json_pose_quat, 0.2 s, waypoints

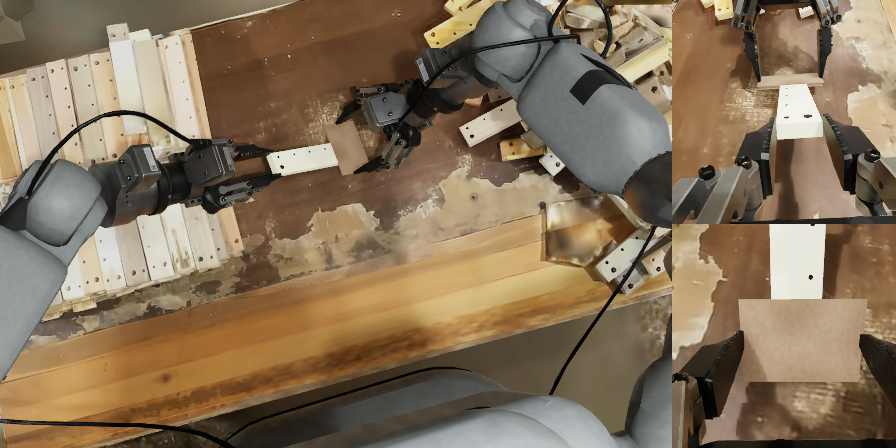R 428 -95 26, -6 67 -74, 100 9 1, 75. L 414 16 100, 8 -78 -62, -100 -10 0, 30. Camera 136 4 1257, 15 -4 -99, -26 -96 0
{"right": {"position": [0.428, -0.095, 0.026], "rotation": [0.265, -0.626, -0.690, -0.248], "gripper": 0.075}, "left": {"position": [0.414, 0.016, 0.100], "rotation": [0.293, 0.667, -0.604, 0.325], "gripper": 0.030}}

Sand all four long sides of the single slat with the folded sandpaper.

{"right": {"position": [0.424, -0.077, 0.038], "rotation": [0.268, -0.628, -0.688, -0.246], "gripper": 0.035}, "left": {"position": [0.414, 0.017, 0.100], "rotation": [0.294, 0.667, -0.603, 0.325], "gripper": 0.000}}
